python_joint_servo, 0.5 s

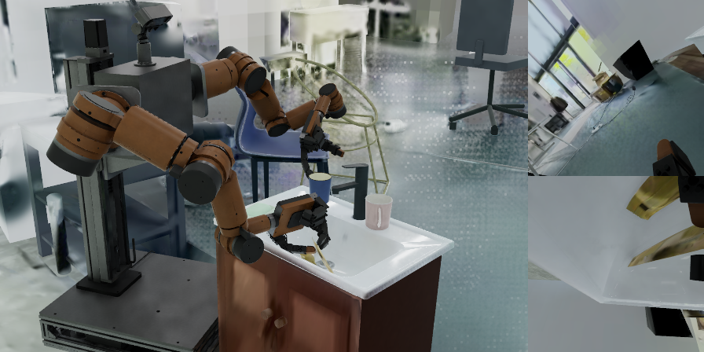R joints -28 83 114 50 -49 -75 -65, 548 -87 -49, 70 -34 -63, -70 -50 -51, 6, tips -94 -83 139, -86 -99 138, -51 -98 130, -38 -91 42, -19 -109 35. L joints -71 -53 -154 94 -110 -125 -18, 439 510 47, 94 0 -35, 1 -100 2, 151, tips -94 46 167, -183 208 115, -160 232 111, -37 91 42, -19 109 35. Camera 942 -1677 778, -32 88 -34, 94 34 0
right.servo_j([-0.486, 1.456, 1.996, 0.877, -0.856, -1.314, -1.131])
right.gripper.move(0.006)
right.move_thumb(-0.094, -0.083, 0.139)
right.move_index(-0.086, -0.099, 0.138)
right.move_middle(-0.051, -0.098, 0.130)
right.move_ring(-0.038, -0.091, 0.042)
right.move_little(-0.019, -0.109, 0.035)
left.servo_j([-1.241, -0.926, -2.683, 1.637, -1.915, -2.185, -0.306])
left.gripper.move(0.151)
left.move_thumb(-0.094, 0.046, 0.167)
left.move_index(-0.183, 0.208, 0.115)
left.move_middle(-0.160, 0.232, 0.111)
left.move_ring(-0.037, 0.091, 0.042)
left.move_little(-0.019, 0.109, 0.035)

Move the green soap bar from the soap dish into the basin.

right.servo_j([-0.373, 1.409, 1.994, 1.026, -0.881, -1.322, -1.142])
right.gripper.move(0.093)
right.move_thumb(-0.095, -0.065, 0.156)
right.move_index(-0.133, -0.160, 0.152)
right.move_middle(-0.110, -0.181, 0.149)
right.move_ring(-0.037, -0.091, 0.043)
right.move_little(-0.019, -0.109, 0.036)
left.move_index(-0.183, 0.208, 0.116)
left.move_middle(-0.159, 0.232, 0.111)
left.move_little(-0.019, 0.109, 0.034)
